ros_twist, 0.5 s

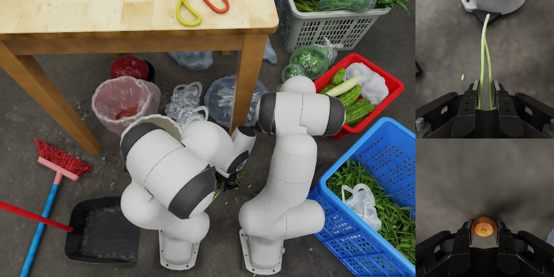R 540 -300 29, 24 -15 -96, 33 94 -7, 28. L 175 4 79, -32 22 -92, 61 80 -2, 19. Camera -174 43 1146, 48 3 -88, 5 -100 0

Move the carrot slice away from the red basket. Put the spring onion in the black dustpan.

right_twist: {linear: {x: -0.036, y: 0.016, z: 0.024}, angular: {x: -0.02, y: 0.08, z: 0.31}}
right_gripper: {position: 0.001}
left_twist: {linear: {x: 0.002, y: 0.032, z: 0.129}, angular: {x: -0.13, y: 0.12, z: 0.21}}
left_gripper: {position: 0.019}
